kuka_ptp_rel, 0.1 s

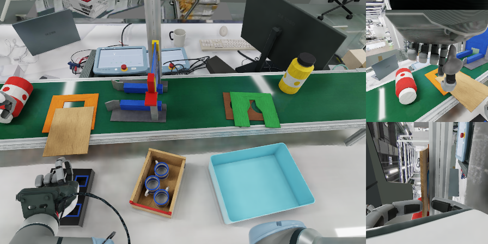R joints 9 -15 59 -66 -302 -76, 471 344 177, 99 8 8, 8 2 -100, 12, tips -25 106 202, -23 134 206, -33 93 138, -54 91 136, -77 93 132. L joints -70 -85 -121 -150 248 -74, 528 477 321, 1 0 -100, 88 -47 1, 21, tips 4 109 195, 7 149 198, 21 107 130, 41 110 127, 63 116 119. Camera 182 11 825, 56 -6 -83, -4 -100 5

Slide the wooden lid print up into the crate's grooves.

R: PTP_REL {A1 0.36, A2 0.30, A3 -0.53, A4 0.37, A5 0.36, A6 -0.09}
R: GRIP(27.6)
R: SET_thumb({thumb_x -0.3, thumb_y -1.8, thumb_z 1.1})
R: SET_index({index_x -0.3, index_y 1.9, index_z 1.0})
L: GRIP(27.7)
